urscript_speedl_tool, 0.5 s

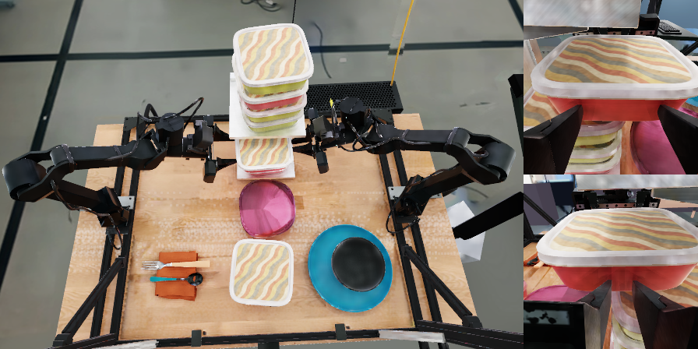R 90 762 407, -95 29 -9, -8 4 100, 17. L -76 755 390, 95 28 9, 10 -1 -99, 65. Camera 968, 0 92 38, 100 0 0

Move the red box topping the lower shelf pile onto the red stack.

speedl(in_tool([0.005, -0.057, 0.004, -0.02, 0.00, 0.01]), a=5) # right
rq_move(202) # right
speedl(in_tool([0.005, 0.054, -0.008, -0.02, -0.02, 0.01]), a=5) # left
rq_move(46) # left
